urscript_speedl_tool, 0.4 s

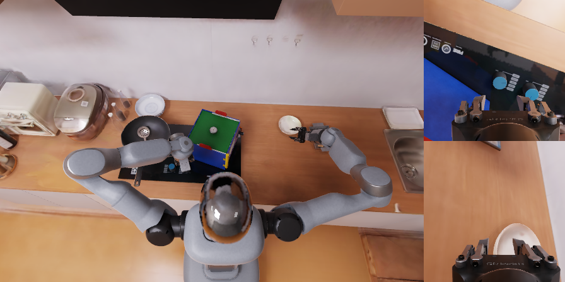R 452 1184 720, -40 72 56, 9 -58 81, 39. L -165 1091 486, -6 98 20, -96 0 -27, 53. Camera 1257, -2 87 49, 100 2 0

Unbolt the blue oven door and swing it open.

speedl(in_tool([0.119, -0.004, -0.005, -0.30, 0.27, -0.33]), a=5) # right
rq_move(154) # right
speedl(in_tool([0.000, 0.000, 0.000, 0.00, 0.00, 0.00]), a=5) # left
rq_move(121) # left
